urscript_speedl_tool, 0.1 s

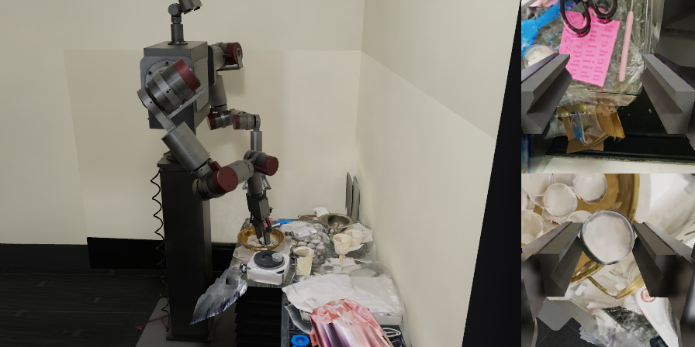R 10 874 1679, 12 97 20, 59 9 -80, 36. L -16 858 1992, 1 98 -21, -100 0 -1, 51. Camera 955, 0 34 94, 100 0 0

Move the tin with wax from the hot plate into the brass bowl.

speedl(in_tool([0.138, -0.164, 0.072, -0.03, -0.01, -0.51]), a=5) # right
rq_move(157) # right
speedl(in_tool([0.000, 0.000, 0.000, 0.00, 0.00, 0.00]), a=5) # left
rq_move(94) # left
